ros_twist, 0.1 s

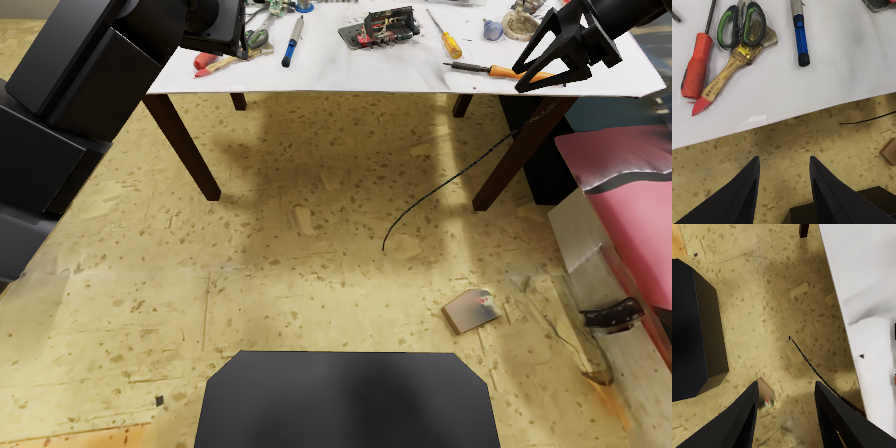R 615 -241 102, 10 52 -85, 98 -20 -1, 42. L 671 187 103, 52 -11 -85, -22 -98 0, 38. Base. Camera 215 24 365, 50 0 -87, 1 -100 0

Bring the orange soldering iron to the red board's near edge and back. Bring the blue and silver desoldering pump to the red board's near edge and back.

right_twist: {linear: {x: 0.000, y: 0.000, z: 0.000}, angular: {x: 0.00, y: 0.00, z: 0.00}}
right_gripper: {position: 0.042}
left_twist: {linear: {x: 0.000, y: 0.000, z: 0.000}, angular: {x: 0.00, y: 0.00, z: 0.00}}
left_gripper: {position: 0.038}
cmd_vel: {linear: {x: 0.051, y: -0.008}, angular: {z: 0.00}}
